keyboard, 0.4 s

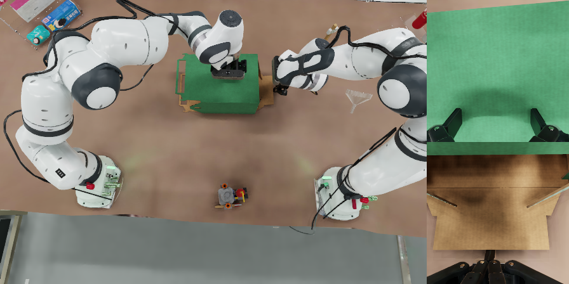R 310 1098 563, -24 97 1, 0 -1 100, 0. L 75 989 578, 5 100 2, -100 4 4, 91. Camera 1114, 1 96 26, 100 -1 0

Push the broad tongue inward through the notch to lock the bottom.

R> a3 r15 w1 j6
